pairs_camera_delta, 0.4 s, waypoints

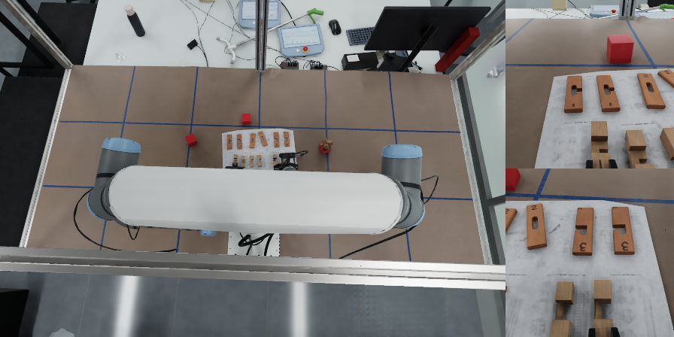R 172 -25 1684, -4 -26 97, 100 -6 3, 17. L -98 -16 1688, 1 -59 81, 100 2 1, 18. Camera 1635, -1 -30 -95

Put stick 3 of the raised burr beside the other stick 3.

R: position x=+0 y=+3 z=+6 rotation rx=+0.0 ry=-0.1 rz=-0.4 grip=+13 | L: position x=+0 y=+0 z=+5 rotation rx=+0.2 ry=+0.0 rz=-0.3 grip=+14
